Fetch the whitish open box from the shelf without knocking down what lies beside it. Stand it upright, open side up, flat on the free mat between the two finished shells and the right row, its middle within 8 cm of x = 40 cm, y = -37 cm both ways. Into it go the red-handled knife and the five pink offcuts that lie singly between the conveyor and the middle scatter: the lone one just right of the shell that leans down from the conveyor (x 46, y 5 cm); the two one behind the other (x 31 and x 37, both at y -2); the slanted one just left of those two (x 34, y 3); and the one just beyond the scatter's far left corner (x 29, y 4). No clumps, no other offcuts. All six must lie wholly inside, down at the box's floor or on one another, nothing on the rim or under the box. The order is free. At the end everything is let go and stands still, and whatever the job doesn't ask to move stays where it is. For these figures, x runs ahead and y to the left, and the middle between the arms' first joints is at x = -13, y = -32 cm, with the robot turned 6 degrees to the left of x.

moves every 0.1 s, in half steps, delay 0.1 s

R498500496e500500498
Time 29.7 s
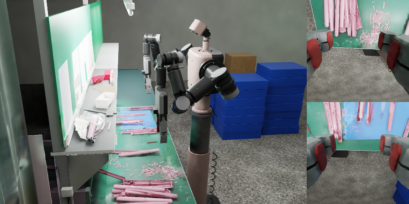C520 R489686816502600500489500599105e509632839 L509684607502600501490499600105e533630587

R495498485496506500500e498500496 L498500496
R489496469494514501500e497498492 L498500496
R483494452490522503500e493496485
R478490440488526503500e492496479 L500498496
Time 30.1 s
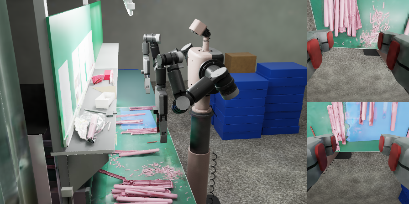C520 R487685811501600496496504600104e508632837 L509684607502600501490499600105e533630587

R473484425486530503500e491492473
R470480415482534500500e489490469
R467474406480538500500e489490465
R466468398478542498500e490488461
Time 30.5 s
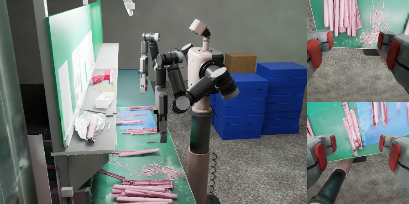C520 R481681794497599484521516596104e506630831 L509684607502600501491499600105e533630587

R464462390476544496500e490486459
R465456386474544496500e492484455
R465452384475546494500e494484453
R467446382473546491500e494480453
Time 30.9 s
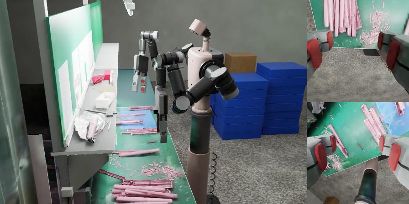C520 R472672769491594468553532578105e504627821 L509684607502600501491499600105e533630587

R469442384473544489500e497478451
R471440387473544487500e499476450
R475436387473544485500e501476450
R478436391473542483500e503474452
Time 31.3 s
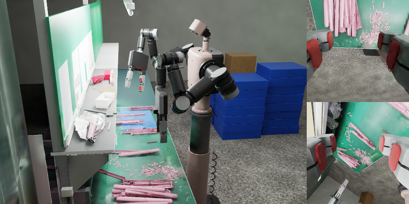C520 R465659744485587453579539546105e504622810 L509684607502600501491499600105e533630587

R482436396473538483500e506476454
R487436402475536484500e508476455
R491438409475534484500e508476457
R494442415477530484500e510478463
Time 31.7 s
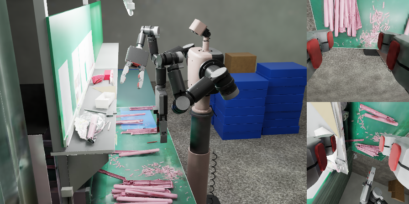C520 R461645721479578441593534512105e505616800 L509684607502600501491499600105e533630587

R495446423479526484500e511478465
R498452434481522486500e511480469
R502458442483520486500e511484473
R501464450487516489500e510484477
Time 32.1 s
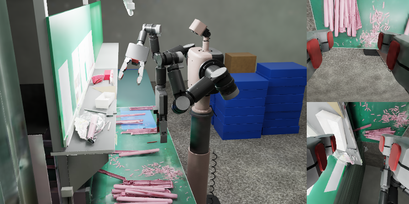C520 R460633705476571434597523489105e507612793 L509684607502600501491499600105e533630587

R502470460489512491500e508488483
R503478474491510493500e505494488
R501490486496506496500e503496494
R499498494e500498500
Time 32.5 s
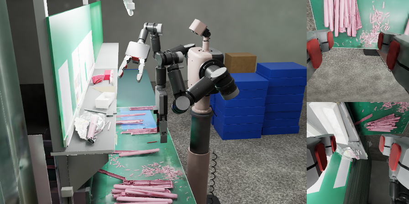C520 R461628698474568431596516479105e509610789 L509684607502600501491499600105e533630587

hold
hold
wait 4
R496504500e500504502
R480512494500498500500e498500504
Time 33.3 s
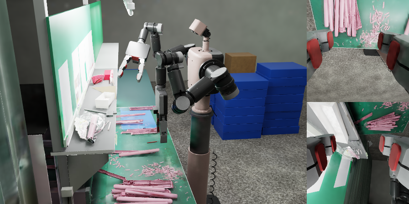C520 R461627697474568431596515478105e509609789 L509684607502600501491499600106e533630587

R463524488e497496506
R447534489e497494508
R436540492e497490510
R434546500e497488510
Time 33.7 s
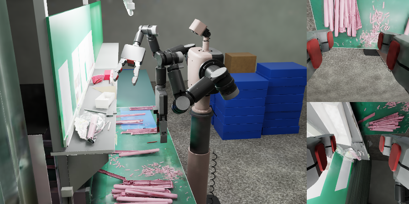C520 R452633694475568431597515480106e509608790 L509684607502600501491499600106e533630587

R437544506e499488508
R449538509e499492506
R469524507e497498506
R488510503e498506504
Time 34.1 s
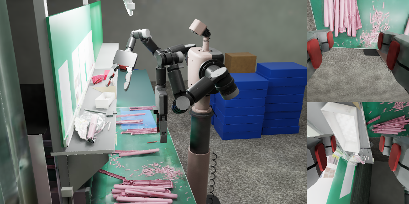C520 R440642695475568431597515480106e509606791 L509684607502600501491499600106e533630587

Re498510502
Re498512502
Re498514502
Re498514502
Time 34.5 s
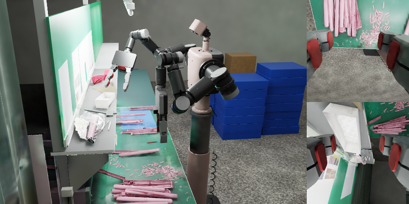C520 R439642695475568431597515479106e509605792 L509684607502600501491499600106e533630587

R496508496500502502483e498514500
R495514489500502500483e498512500
R495518487500500498482
R493518489500500500484
R493518487500500500481
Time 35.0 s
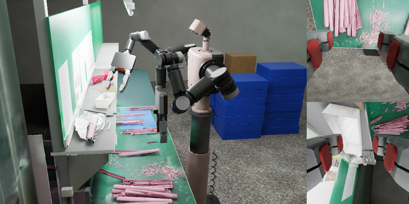C520 R437645693474568431596515478072e508605791 L509684607502600501491499600106e533630587

R493518487500500500483
R497512494500502500507e495502510
R498510496500500500487e493504513
R496516498500500500488
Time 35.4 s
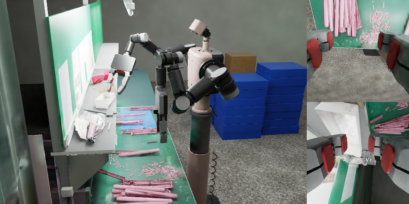C520 R437647690474567431596515478055e508606791 L509684607502600501491499600106e533630587

R496514496
R498510496
R498510496500500500494
R500512496500500500492e495496510
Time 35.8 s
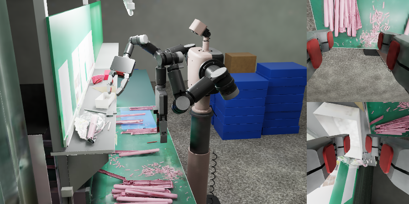C520 R436650690473567431596515477038e508607792 L509684607502600501491499600106e533630587

R500512498e495496512
R496512502
R498510498
R498508498
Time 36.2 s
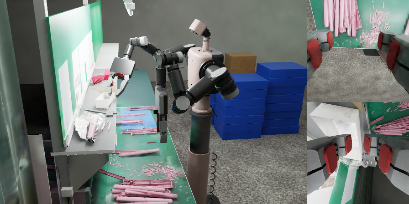C520 R436652689473567431596515477033e507608793 L509684607502600501491499600106e533630587

R500506500
R500504500502500500494
R498506498500500500493e497490508
R500506498e495496512
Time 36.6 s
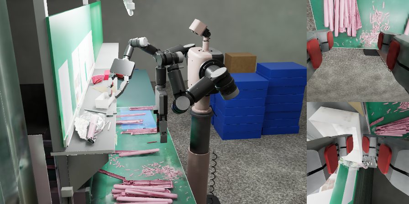C520 R436654689474568431596515478025e507608793 L509684607502600501491499600106e533630587

R498508502
R498506500
R500504500
R500504500
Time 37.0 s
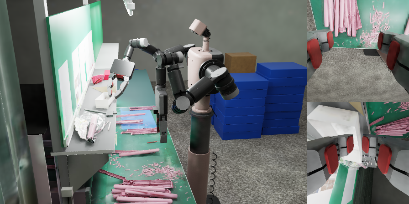C520 R435655689473567431596515477025e507608794 L509684607502600501491499600106e533630587

R500504498
R498506498
R500506500e497492506
R500504500e497490508
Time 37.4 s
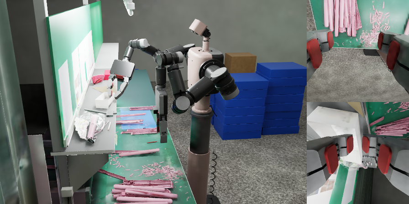C520 R435656688473567431596515477026e506609794 L509684607502600501491499600106e533630587

R498506502
R500504500
R498504500
hold
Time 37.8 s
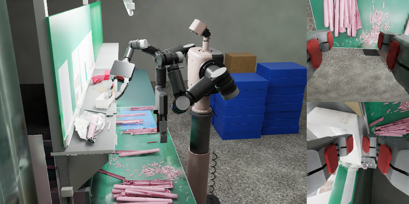C520 R435657688474567431596515478026e506608796 L509684607502600501491499600106e533630587

R500500500500500500484
R500500500500500500485
hold
hold
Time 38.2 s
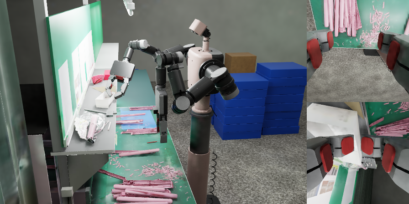C520 R435657688473568431596515477009e506608796 L509684607502600501491499600106e533630587

hold
hold
hold
hold
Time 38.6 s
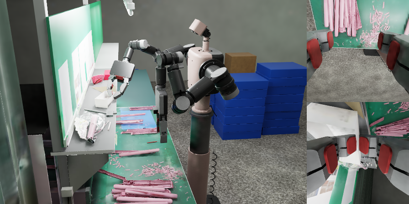C520 R435657688473567431596515477009e506608796 L509684607502600501491499600106e533630587

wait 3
R502488500
R504476502
R504472502
R504472502
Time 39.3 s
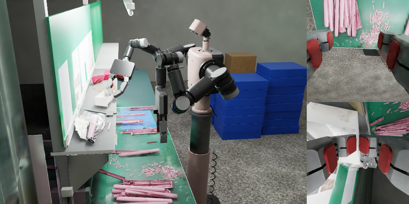C520 R435654689473568431596515477009e506606796 L509684607502600501491499600106e533630587

R502480500
R506482503
R512478503502502502500
R514474501
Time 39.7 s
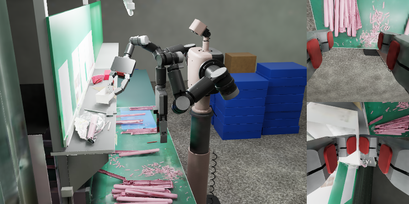C520 R437649689473568431596515477009e506604796 L509684607502600501491499600106e533630587

R514476503e494496522
R514476505500502502500e494494522
R510484503e494502516
R510486503
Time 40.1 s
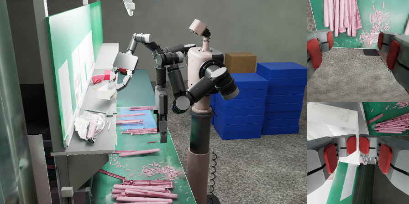C520 R440644689471567432596516476009e506603799 L509684607502600501491499600106e533630587

R514480505500502502500
R516478506
R516480506500500502500
R516478504500502502500
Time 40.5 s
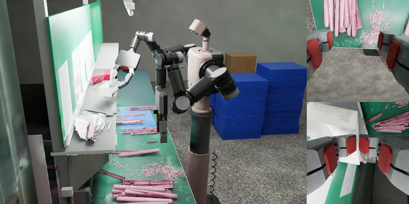C520 R443640690470567432595517475009e505603801 L509684607502600501491499600106e533630587

R514480503
R506490503
hold
hold
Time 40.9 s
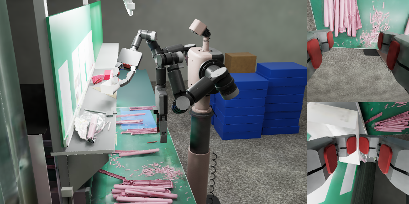C520 R445637691469567432595518474009e505602802 L509684607502600501491499600106e533630587

hold
R508502499e498506502
R528506497502498500500e498512500
R551510497502494498500e498520500
R568512501502492496500e496528500
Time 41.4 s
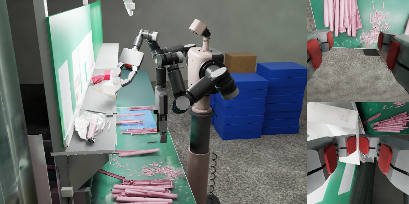C520 R448637691469567433595518475009e505603802 L509684607502600501491499600106e533630587

R578512508504492496500e498534498
R583508514502494496500e498538496
R578504520e498544500
R570502527e500542498
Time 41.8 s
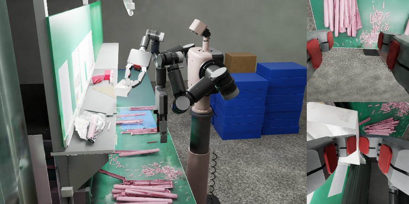C520 R464640693474570433597516480009e504611802 L509684607502600501491499600106e533630587

R561500532e502540498
R545498532496500500500e502536500
R533496529496502500500e502532500
R524494524496504502500e502524498
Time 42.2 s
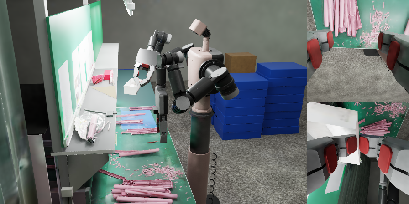C520 R477640700475569432597515480009e504619802 L509684607502600501491499600106e533630587

R513496515e502516500
R504500504e500506500
hold
hold
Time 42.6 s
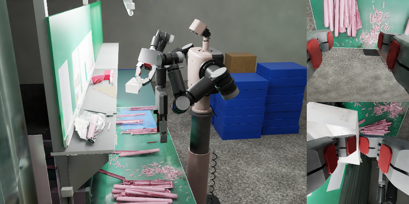C520 R480640704473568432596516478009e505623802 L509684607502600501491499600106e533630587

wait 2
R502506500e500506500
R504528498501498494500e504520500
R508556497501496488500e508542499
R514582497501494486500e514562499
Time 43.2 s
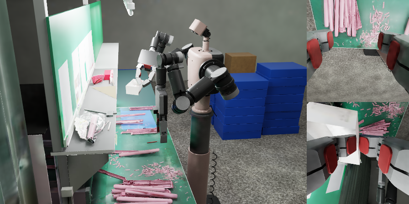C520 R481644703476569431597513479009e505627802 L509684607502600501491499600106e533630587

R526604497504492482500e522576500
R538624498504492476500e532588501
R553634497502490476500e544598502
R568644501503490474500e556604505
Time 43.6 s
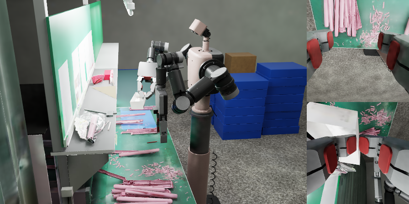C520 R487667703490572432599500485009e511643802 L509684607502600501491499600106e533630587

R584650502503490472500e568602507
R598646501501488472500e580598506
R616642505501488470500e592592507
R624628508501490472500e596580507
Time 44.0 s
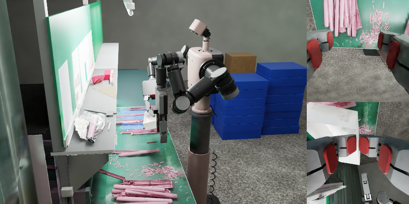C520 R506699703511573433598480494009e526664803 L509684607502600501491499600106e533630587

R630614509499490474500e600568510
R632600509499492474500e598556509
R626582508500492478500e590542507
R616566509500492480500e582530506
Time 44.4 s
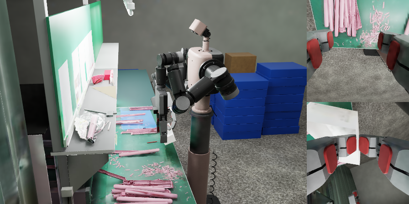C520 R533722705529569434593462501009e546678805 L509684607502600501491499600106e533630587

R594546507500494484500e566520506
R570532505499498488500e552514505
R540518504499498494500e532508503
R518506502e512502501
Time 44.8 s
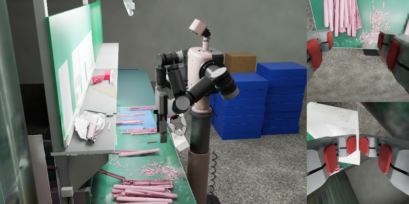C520 R551732706539565435588452504009e559682805 L509684607502600501491499600106e533630587

hold
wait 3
R505508492 L500500500500500500489
R510516485 L500500500500500500489
R512518483 Le511482473
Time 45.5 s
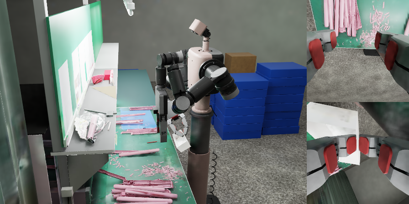C520 R552733705539565434588452505009e560682805 L509684607502600501491499600092e533630587

R510518483 Le516476463
R507516487 L501500494
R509516487 L500500498500500500489
R510518485 L500500500500500500488e510484481
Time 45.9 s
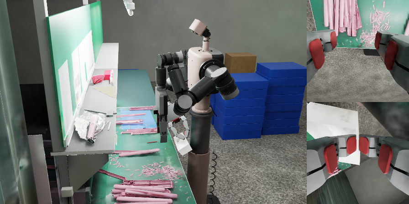C520 R554737702539565435588452505009e562682804 L509684607503600501490499600085e535627583

R512518483e500500504 Le510480477
R512520483e498502504 L501500494
R509516489
R507516491 L500500500500500500489
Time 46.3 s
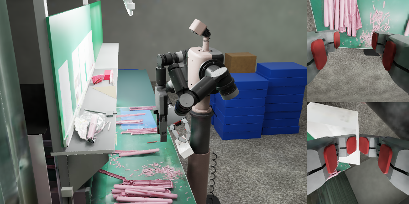C520 R556740698539565434588452505009e562683804 L509684607502600501490499600078e536625580

R507520489 L500500500500500500488
R509522489 Le505490490
R509520489 Le505488488
R505510494
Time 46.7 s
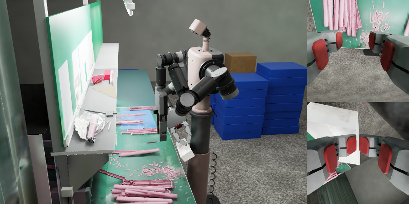C520 R558745695539565435588452505009e563683803 L509684607502600501490499600065e536624579

R502510498 L500500500500500500487
R502516496 L500500500500500500489
R502518496
R502516498 L500500500500500500505
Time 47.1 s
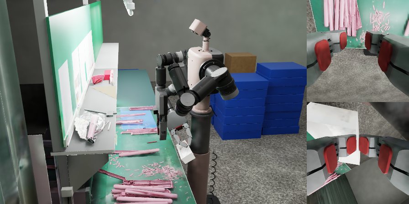C520 R558748694539565435588452505009e563682803 L509684607502600501490499599050e537624578

R502514498
R502510498e493500509
R500508500e491500509 L500500500500500500489
R500510502 L500500500500500500490
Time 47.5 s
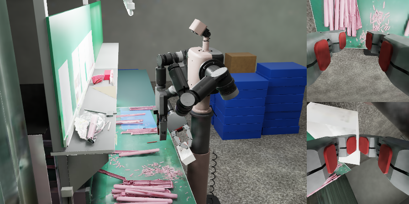C520 R559750693539564434588452505009e563682803 L509684607502600501490499599051e537624578

R500510500 L500500500500500500507
R500510500
R500508500 L500500502500500500505
R500506500 L500500500500500500505
